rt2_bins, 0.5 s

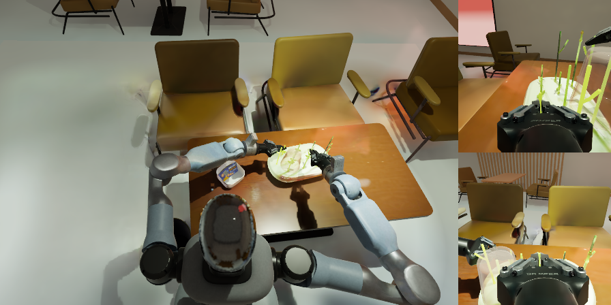R 525 -388 231, 88 16 -45, 18 -98 0, 5. L 607 -297 129, 25 -91 -34, -96 -26 0, 5. Camera -174 7 1234, 56 -1 -83, 0 -100 1

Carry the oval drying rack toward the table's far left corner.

0 139 134 126 129 130 169 255 121 144 126 128 128 170 255
